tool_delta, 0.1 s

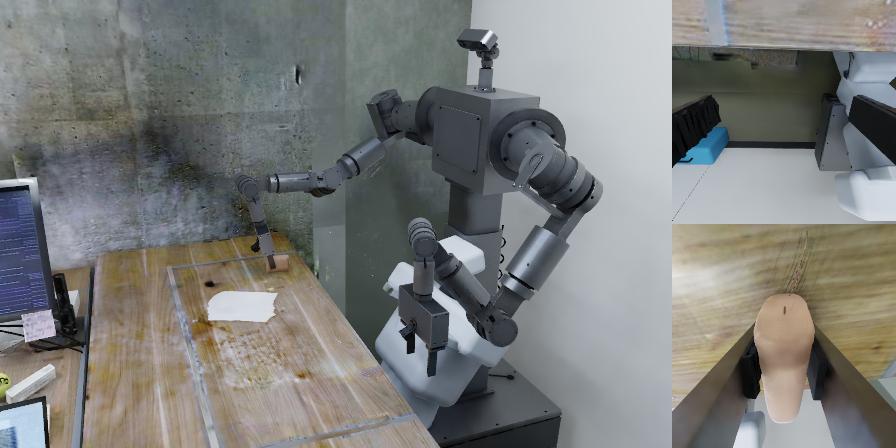R -230 856 1937, 19 97 16, -26 -11 96, 23. L 205 797 1230, 2 100 0, -35 0 93, 96. Camera 893, 0 34 94, 100 0 0

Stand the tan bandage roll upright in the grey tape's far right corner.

R500500500500500500491
